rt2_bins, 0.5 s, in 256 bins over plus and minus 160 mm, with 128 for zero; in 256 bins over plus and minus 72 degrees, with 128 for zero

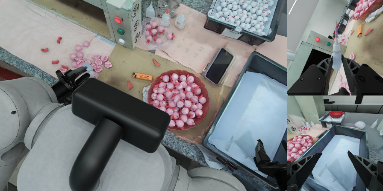R 249 -409 185, 76 31 -58, 35 -94 -4, 82. L 213 273 117, 94 -31 -11, -23 -39 -89, 25. Camera 46 -49 875, 22 11 -97, 45 -89 0

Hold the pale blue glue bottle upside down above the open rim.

0 128 128 128 128 128 128 0 133 74 108 63 156 124 198
